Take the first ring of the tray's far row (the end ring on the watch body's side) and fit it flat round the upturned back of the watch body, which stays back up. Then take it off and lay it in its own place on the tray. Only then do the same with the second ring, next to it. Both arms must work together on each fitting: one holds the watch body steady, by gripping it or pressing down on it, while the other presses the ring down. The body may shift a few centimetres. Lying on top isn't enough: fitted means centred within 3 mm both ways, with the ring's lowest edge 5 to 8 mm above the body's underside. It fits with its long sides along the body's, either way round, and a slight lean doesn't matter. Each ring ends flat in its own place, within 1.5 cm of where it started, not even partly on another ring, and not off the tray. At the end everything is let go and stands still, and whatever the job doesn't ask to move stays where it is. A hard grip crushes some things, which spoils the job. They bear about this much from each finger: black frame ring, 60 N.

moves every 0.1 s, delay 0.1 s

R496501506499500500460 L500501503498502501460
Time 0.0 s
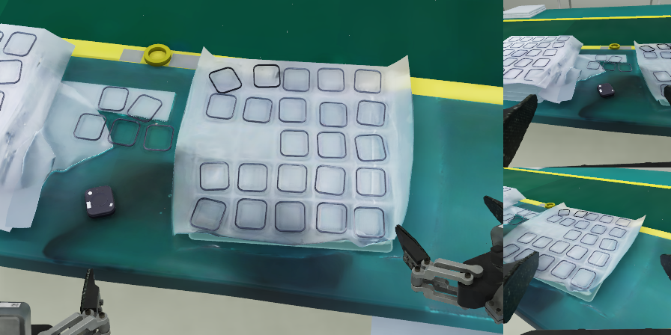C551 R548668372461528588592502540101e640677248 L451666356494526596600500506100e417678206

R491503511499500499460 L501502506497504502460
R481506526498499499468e495499541 L499503513494509504460e467468517
R473509537497499499487e489497555 L499506517490513505460e457455525
R467510550496499497500 L494504522489515508460
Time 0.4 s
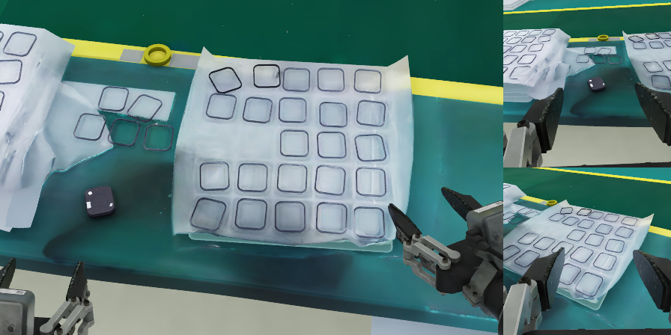C551 R541670380461531586591502541060e635679260 L452668360506535593600503493050e410670211

R460513554495498497500 L496506524489516507460
R458512558495498498500e464495566 L494506525488515507466e470447537
R460513559495499497500e467485564 L494506525488515507480e468432540
R462512560496499496500 L492505525488515508494
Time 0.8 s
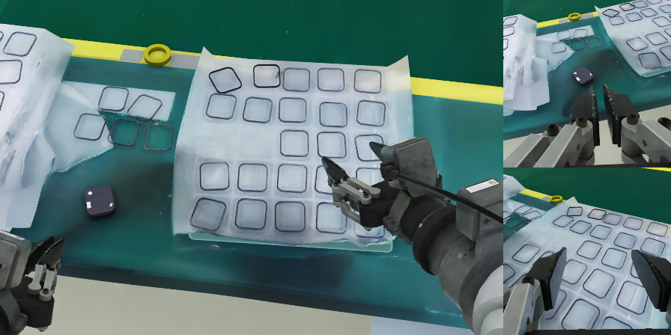C551 R524675401460539583590502543059e621678283 L453671368524552582594508467000e398651225

R460513558495498497500 L493507525488515508500
R462515558495499497500 L492506525488515508500
R463514559495500497500e461466552 L491506525488515508500
R467518554495499497500e465461547 L492506526488515508500
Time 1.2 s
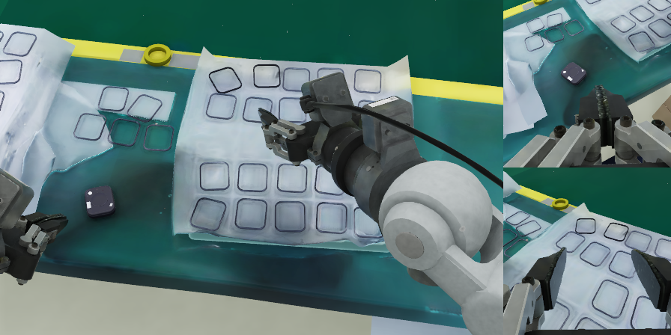C551 R505681422458546578589503546059e603671302 L453675376537568563583507444000e394629243

R474518553496499496500 L492506527488515508500
R482524544496500496500 L492506526489514507500
R486526538496501497500 L492505524489513506500
R494523528497501498500e478476517 L492504518492509505500e524473539
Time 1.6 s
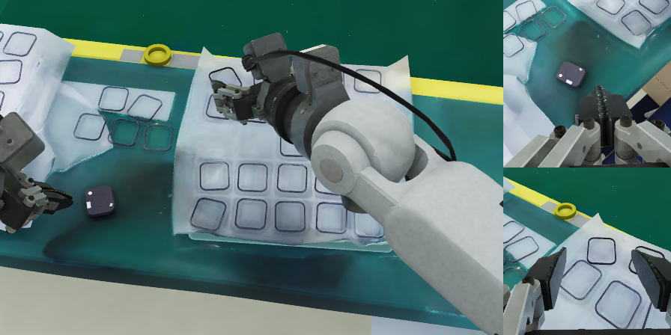C551 R494689439458551575588502547059e590660315 L453678384543581540566502425000e400618262

R498517519e487478514 L493501515496505503500e519477526
R504508511 L492501507498502502500
R502503504 L495501503
hold
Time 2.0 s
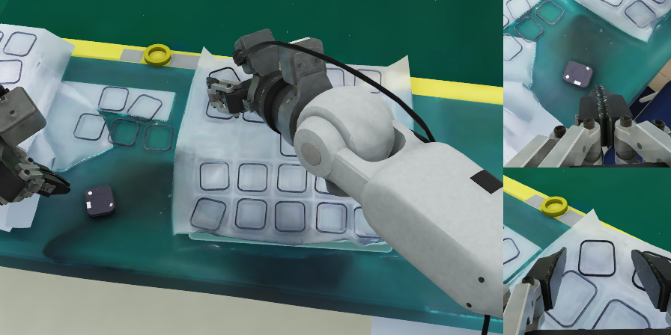C551 R494693444460553575588501547059e585655318 L451679387543583535563501422000e405612271

R499498500
hold
hold
hold
R499504500499500500489
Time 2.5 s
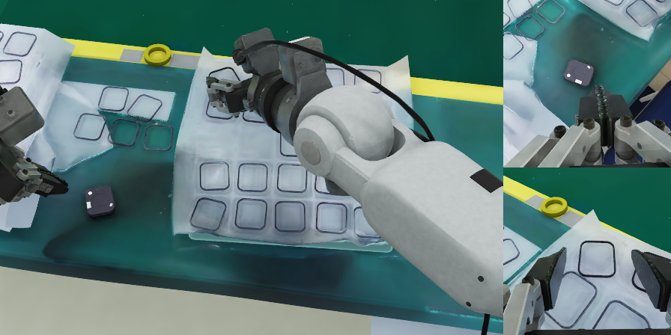C551 R493693444460553575588501547059e584655318 L451679387543583535563501422000e405612271

R498507501499499500489
R499509501500499499492
R502506501
R500506500e503493503
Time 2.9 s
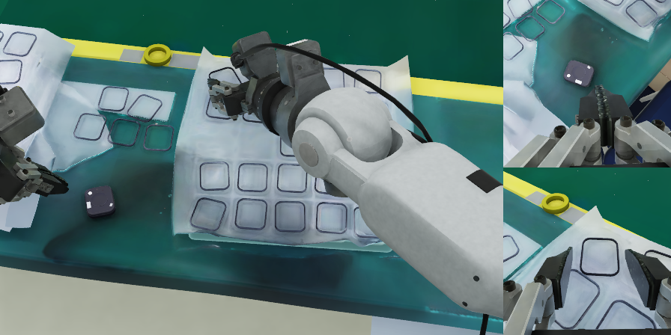C551 R493695444459553574588501548049e584654319 L451679387543583535563501422000e405612271

R500507500e503492504
R503507501
R504506502
R502504501
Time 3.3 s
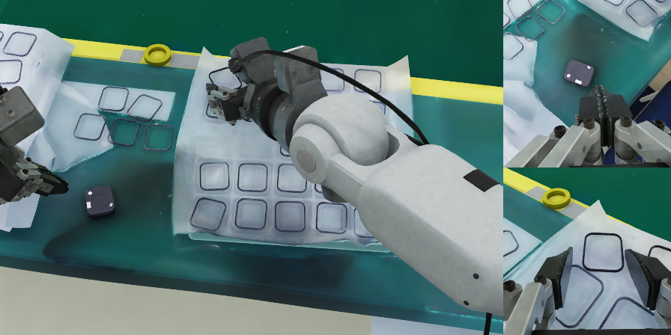C551 R492697444459553574588501548049e584653319 L451679387543583535563501422000e405612271

R501503500
R500502499
R500502500
R501502500
R501502499
R501502499499500500479
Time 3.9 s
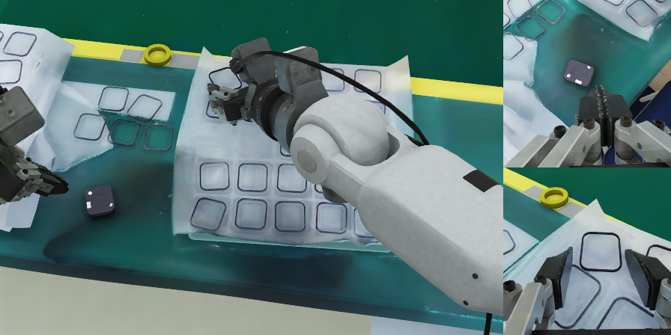C551 R492697444459553574588501548049e584653319 L451679387543583535563501422000e405612271

R501502500499500500479
R501502500500500500485
R502502500500500500492
R502502500500500500492
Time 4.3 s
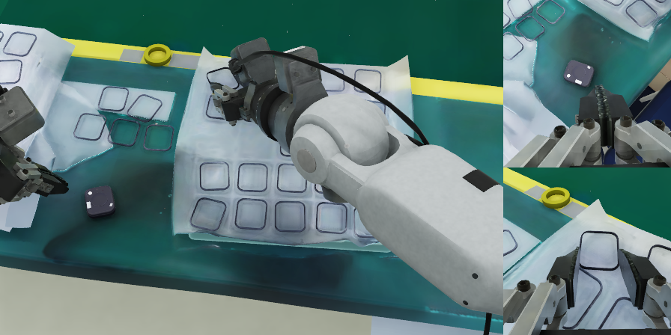C551 R492697444459553574588501548036e584653319 L451679387543583535563501422000e405612271

R502502500499500500492
R501502500
R501502500
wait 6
R500494499
R500487498
R489477486501502500490
R476467475502504501490
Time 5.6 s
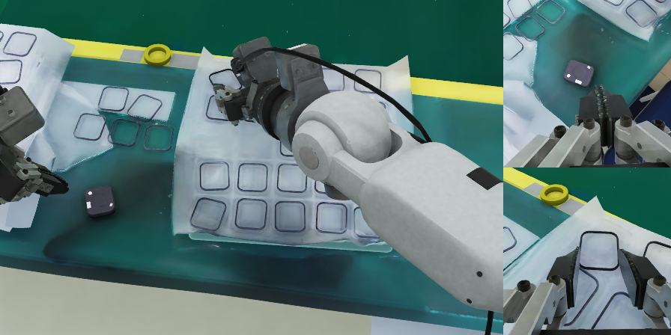C551 R494695443462555575589500545036e585653319 L451679387543583535563501422000e406611271

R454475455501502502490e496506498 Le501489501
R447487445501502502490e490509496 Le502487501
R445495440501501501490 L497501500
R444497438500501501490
